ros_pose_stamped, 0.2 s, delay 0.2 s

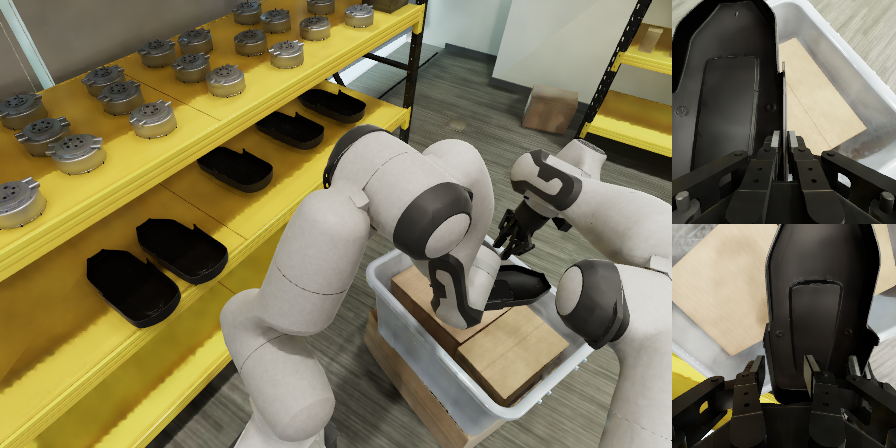R 651 59 105, -25 25 -94, -78 -62 5, 35. L 506 49 23, 37 -42 -83, -77 -64 -2, 7. Camera -202 -15 959, 57 40 -72, 58 -82 -1
right_pose: {position: {x: 0.6508, y: 0.0591, z: 0.1051}, orientation: {x: -0.885, y: 0.431, z: 0.168, w: 0.056}}
right_gripper: {position: 0.0355}
left_pose: {position: {x: 0.5057, y: 0.0494, z: 0.0231}, orientation: {x: 0.864, y: -0.409, z: 0.270, w: 0.114}}
left_gripper: {position: 0.0066}

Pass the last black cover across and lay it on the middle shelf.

right_pose: {position: {x: 0.6353, y: -0.0098, z: 0.1412}, orientation: {x: -0.888, y: 0.422, z: 0.172, w: 0.054}}
right_gripper: {position: 0.0359}
left_gripper: {position: 0.0000}
